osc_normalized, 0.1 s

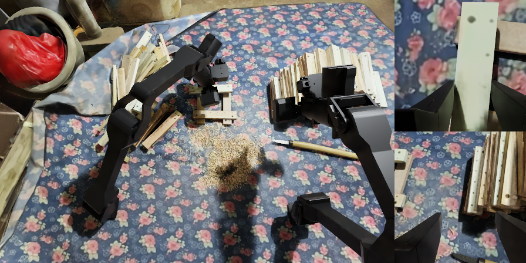R 292 -261 202, 61 11 -79, 17 -99 0, 45. L 438 -26 51, 20 -33 -92, -97 -17 -16, 28. Camera -40 4 781, 38 3 -93, 3 -100 -1

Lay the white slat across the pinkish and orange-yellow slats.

[0.000, 0.000, 0.000, 0.000, 0.000, 0.000, -0.04, 0.008, -0.014, -0.051, -0.004, -0.001, -0.004, 1.00]
